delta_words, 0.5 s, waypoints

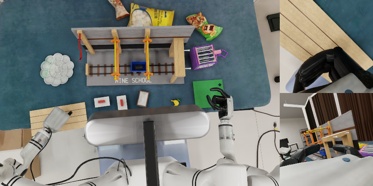R 304 965 147, -76 -26 59, 54 26 80, 28, tips 1 100 119, -13 126 147, -18 70 92, -34 75 80, -51 77 69. L -372 1103 35, 0 100 -1, 61 1 79, 63, tips 1 87 130, 16 142 147, 20 69 88, 37 74 78, 53 78 69. Camera 1127, 0 99 15, 100 0 0

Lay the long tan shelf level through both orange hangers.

R right 1 near 1 tipaway 0 open 5t500501499i500498500 L left 11 up 26 near 20 tipaway 5 cw 11 tipleft 14 close 1t500500500i500499500
